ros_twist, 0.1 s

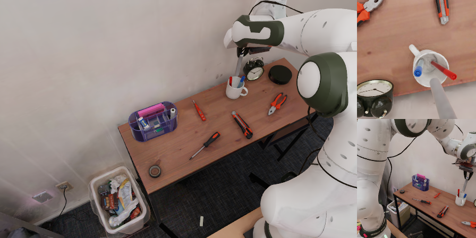R 634 -273 249, 18 -4 -98, 24 97 1, 20. Camera 41 357 1031, 47 -25 -85, -47 -88 0

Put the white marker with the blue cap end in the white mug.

twist: {linear: {x: 0.005, y: 0.001, z: -0.133}, angular: {x: 0.00, y: 0.00, z: 0.00}}
gripper: {position: 0.000}
